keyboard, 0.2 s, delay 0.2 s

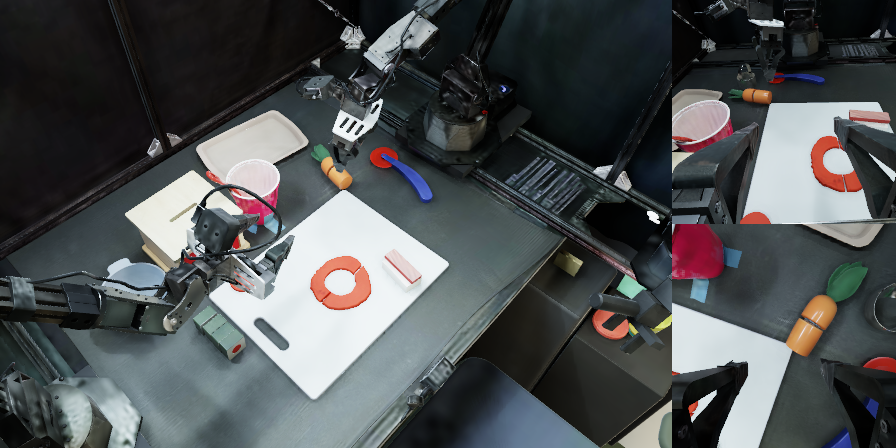R 20 766 773, -26 97 -3, 42 14 90, 62. L -102 679 526, 60 15 79, 79 4 -61, 62. Camera 867, 0 78 62, 100 0 0

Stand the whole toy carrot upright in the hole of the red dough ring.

R> a6 f4 w12 k2 e5 l5
